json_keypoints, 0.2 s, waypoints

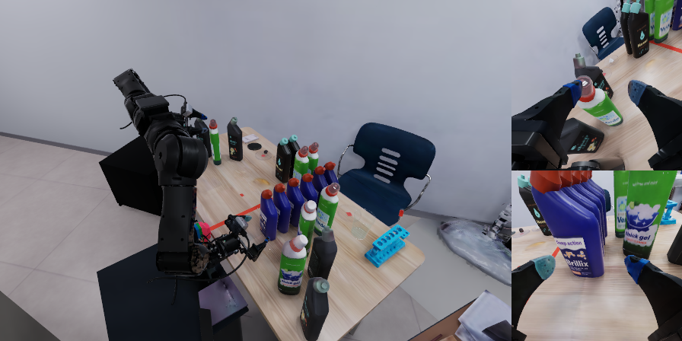R 202 -173 106, 99 7 -11, 6 -99 -13, 93. L 267 356 258, 91 -34 -25, -41 -80 -43, 61. Camera -120 -639 784, 44 66 -60, 83 -55 0
{"right": {"points": [83.4, -181.8, 118.7, 199.0, -117.1, 113.1, 205.8, -228.7, 98.6]}, "left": {"points": [158.2, 396.4, 288.6, 250.5, 323.8, 241.2, 283.9, 388.5, 275.7]}}

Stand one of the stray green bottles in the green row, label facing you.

{"right": {"points": [79.9, -188.4, 140.4, 196.9, -125.9, 133.7, 200.3, -237.9, 113.9]}, "left": {"points": [155.6, 418.3, 284.0, 247.7, 344.6, 237.1, 281.7, 411.0, 271.7]}}
